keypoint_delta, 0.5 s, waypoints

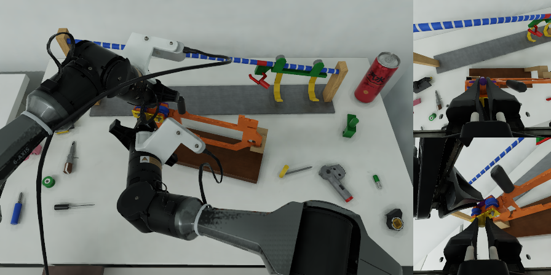R -135 529 341, -14 36 92, 69 71 -17, 13. L -119 501 389, 13 88 46, 96 0 -27, 11. Camera 705, -1 87 50, 100 1 0

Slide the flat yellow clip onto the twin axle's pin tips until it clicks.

R509499497513510498495493502 L500500500489500503511500497
